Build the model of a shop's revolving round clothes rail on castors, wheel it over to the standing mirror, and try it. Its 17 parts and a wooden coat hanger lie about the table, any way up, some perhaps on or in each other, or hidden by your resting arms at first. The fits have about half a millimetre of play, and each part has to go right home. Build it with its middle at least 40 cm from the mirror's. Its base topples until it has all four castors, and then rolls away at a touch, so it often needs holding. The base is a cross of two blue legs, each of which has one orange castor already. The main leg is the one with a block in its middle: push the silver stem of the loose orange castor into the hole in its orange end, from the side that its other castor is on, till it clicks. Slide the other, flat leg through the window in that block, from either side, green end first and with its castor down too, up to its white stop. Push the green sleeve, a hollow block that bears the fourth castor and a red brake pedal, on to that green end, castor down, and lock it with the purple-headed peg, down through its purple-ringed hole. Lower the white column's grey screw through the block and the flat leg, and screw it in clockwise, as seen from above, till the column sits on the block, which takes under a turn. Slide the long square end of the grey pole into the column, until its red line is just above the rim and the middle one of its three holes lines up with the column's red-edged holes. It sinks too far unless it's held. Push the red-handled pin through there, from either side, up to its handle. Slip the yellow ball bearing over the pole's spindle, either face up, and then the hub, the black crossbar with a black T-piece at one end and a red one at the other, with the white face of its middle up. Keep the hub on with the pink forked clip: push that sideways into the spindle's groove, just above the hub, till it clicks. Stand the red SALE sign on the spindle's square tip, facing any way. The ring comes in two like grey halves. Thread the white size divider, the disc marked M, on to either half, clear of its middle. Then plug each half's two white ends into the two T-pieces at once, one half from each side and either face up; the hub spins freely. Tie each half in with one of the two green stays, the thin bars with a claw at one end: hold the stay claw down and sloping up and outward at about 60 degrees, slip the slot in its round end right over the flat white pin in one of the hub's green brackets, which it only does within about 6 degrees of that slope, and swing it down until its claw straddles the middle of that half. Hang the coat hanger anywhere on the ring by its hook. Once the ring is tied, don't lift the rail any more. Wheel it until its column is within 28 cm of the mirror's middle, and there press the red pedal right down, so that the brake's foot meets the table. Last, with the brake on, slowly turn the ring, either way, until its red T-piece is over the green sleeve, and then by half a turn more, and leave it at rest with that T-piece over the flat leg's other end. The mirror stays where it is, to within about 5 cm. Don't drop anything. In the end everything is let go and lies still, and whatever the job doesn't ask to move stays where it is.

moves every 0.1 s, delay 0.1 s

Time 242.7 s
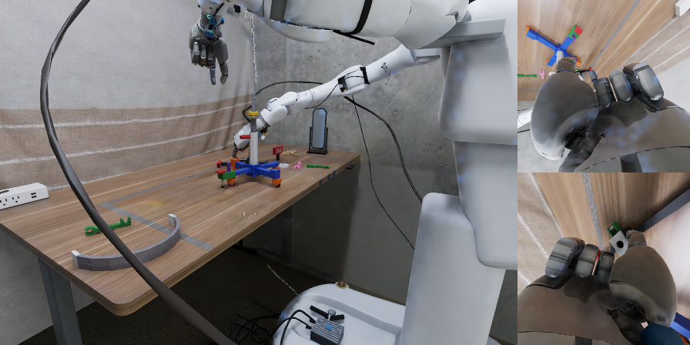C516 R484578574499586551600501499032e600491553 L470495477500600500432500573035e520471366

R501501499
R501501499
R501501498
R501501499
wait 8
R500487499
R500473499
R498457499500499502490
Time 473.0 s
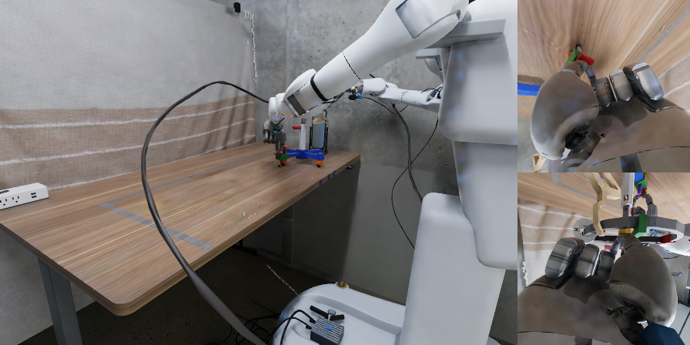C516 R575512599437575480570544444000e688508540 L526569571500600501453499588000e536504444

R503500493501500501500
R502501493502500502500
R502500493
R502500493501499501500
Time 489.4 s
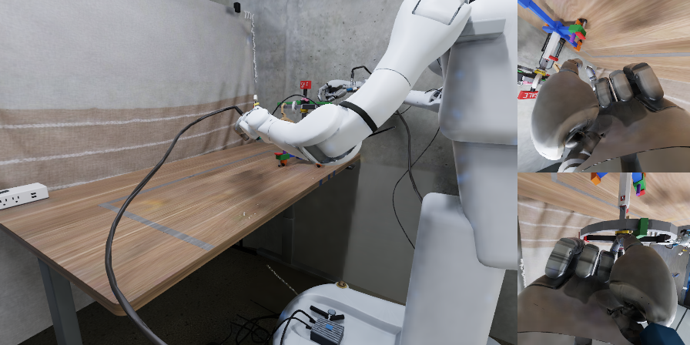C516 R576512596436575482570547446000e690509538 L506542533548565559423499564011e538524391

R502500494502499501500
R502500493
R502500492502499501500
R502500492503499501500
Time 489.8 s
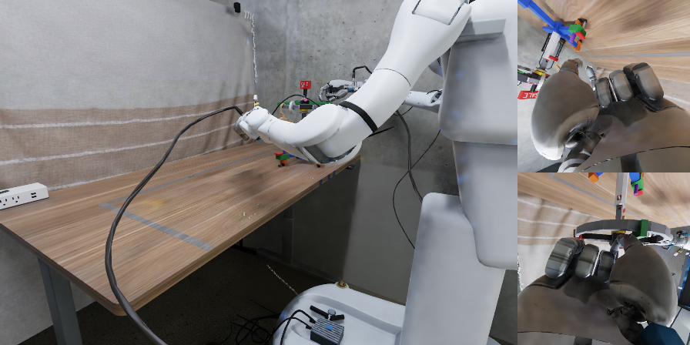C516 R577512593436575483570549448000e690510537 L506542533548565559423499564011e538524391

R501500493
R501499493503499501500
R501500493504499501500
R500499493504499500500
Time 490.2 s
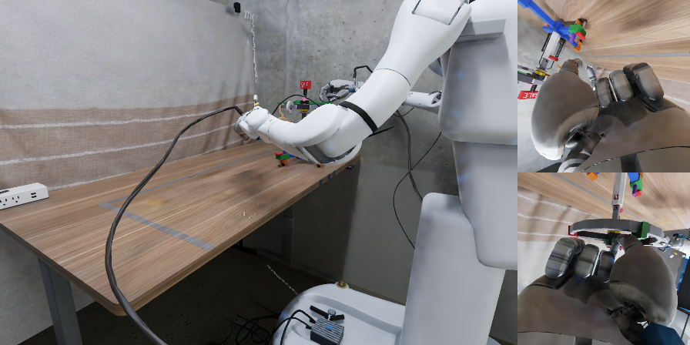C516 R577513591435575485571551452000e691511535 L506542533548565559423499564011e538524391

R500499493503499500500
R500499493503499500500
R500500493504498500500
R500500493504498500500
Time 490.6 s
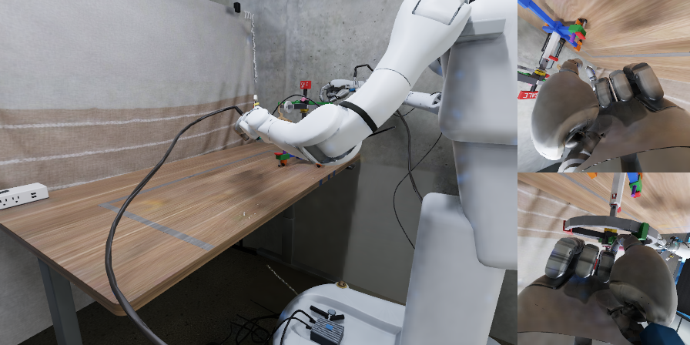C516 R576513588436576487572553456000e691512534 L506542533548565559423499564012e538524391

R499499493504498500500
R499498493505498500500
R499498494504499500500
R498498494504499500500
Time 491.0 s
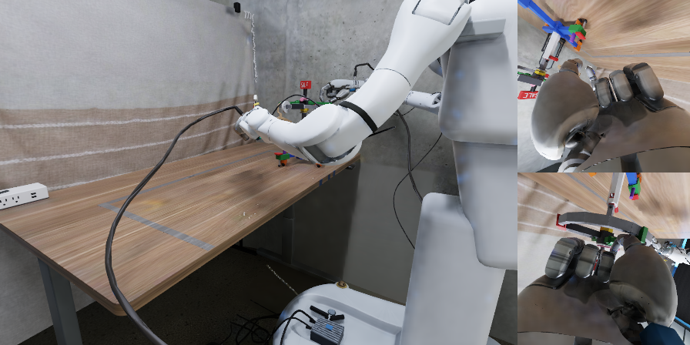C516 R576513585437577490574555461000e691512534 L506542533548565559423499564012e538524391

R498499494505498499500
R498498493505497499500
R497498494506497499500
R498498496504498500500
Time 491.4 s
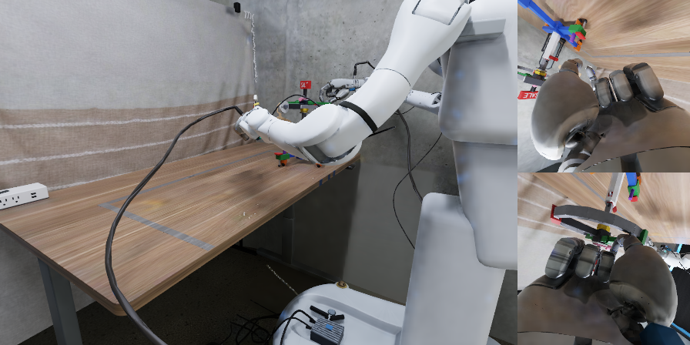C516 R575513582439579494576556467000e691512534 L506542533548565559423499564012e538524391

R497497495504498500500
R496498494505498498500
R496498493506497498500
R496498494506497498500
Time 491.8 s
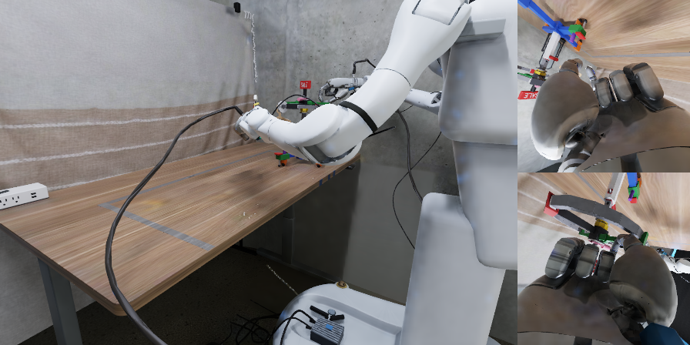C516 R574513580440580497578557473000e691512535 L506542533548565559423499564012e538524391

R496498494506498499500
R495498493507497498500
R496498493506497498500
R497498496504498499500
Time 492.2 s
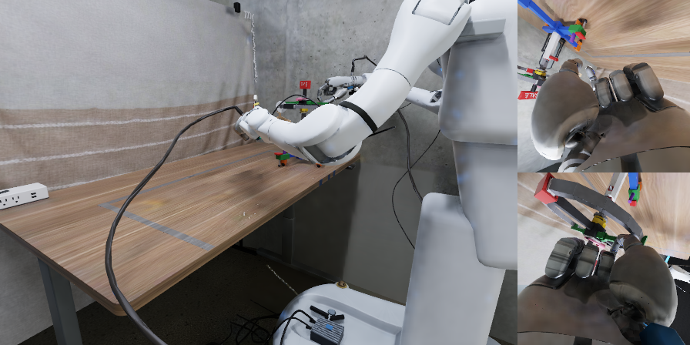C516 R572513578443582502580556480000e690511536 L506542533548565559423499564012e538524391

R497499497503498499500
R496500496504498499500
R497500497504498499500
R498499497
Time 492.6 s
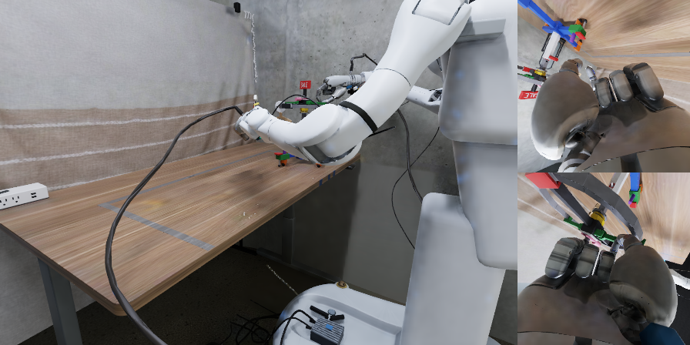C516 R571513577444583505582556486000e689511537 L506542533548565559423499564012e538524391

hold
hold
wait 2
R500499499500501500500
R499500499501502499500
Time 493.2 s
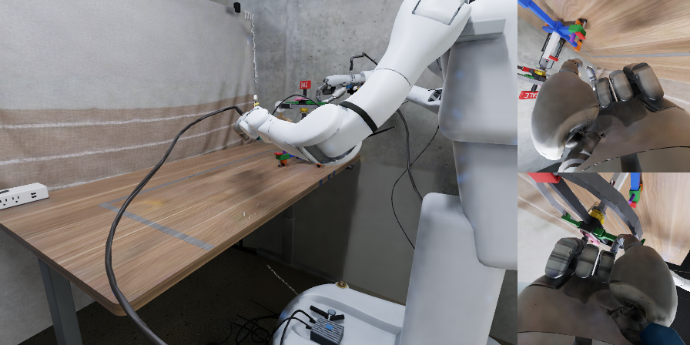C516 R570513576444583505582556487000e689511537 L506542533548565559423499564012e538524391

R500501499
R500501499500502500500
hold
hold
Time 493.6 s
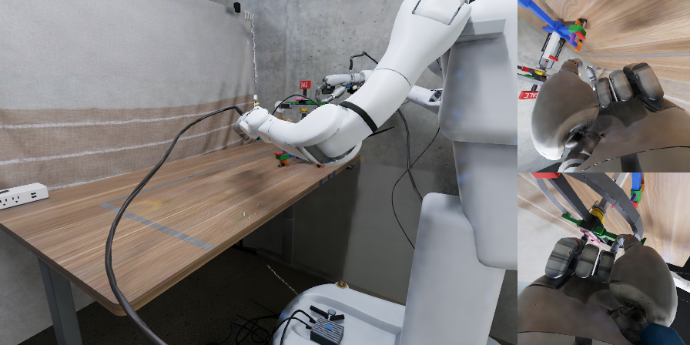C516 R569512576445583507582556485000e690511536 L506542533548565559423499564012e538524391

R502499501
R502498501
R502491502499497500500
R503485503500495500500
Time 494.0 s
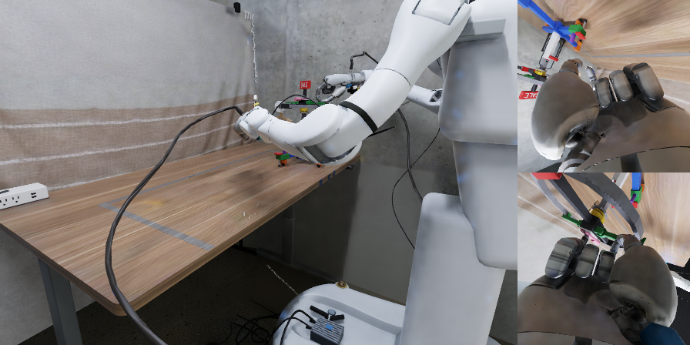C516 R570511576445583506582556485000e690511537 L506542533548565559423499564012e538524391

R508480505501494499500
R513476504500492500500
R520478509501497500514
R525483512501502499508
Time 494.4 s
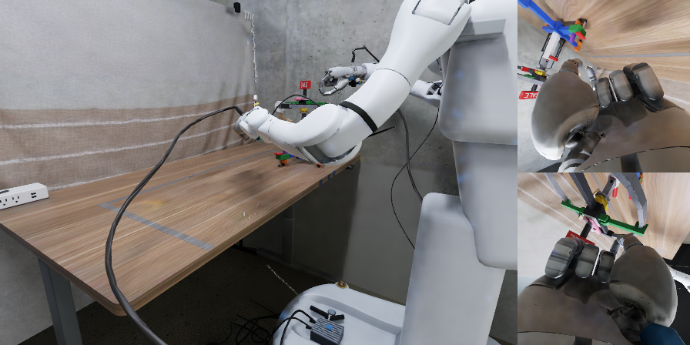C516 R574503576444583501583556493001e690504542 L506542533548565559423499564012e538524391

R529487514500508499507
R531491518500514500505
R533495518500516500509
R533498518500515500507
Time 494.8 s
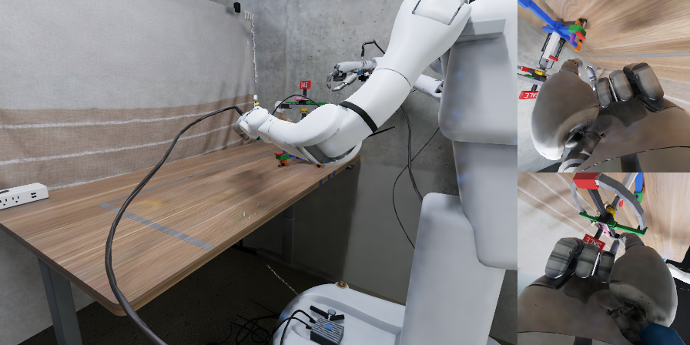C516 R585498582445583509581555483011e695503537 L506542533548565559423499564012e538524391

R531500518500512500509
R528501516500508500507
R519501511500505500500
R516501510500503500500
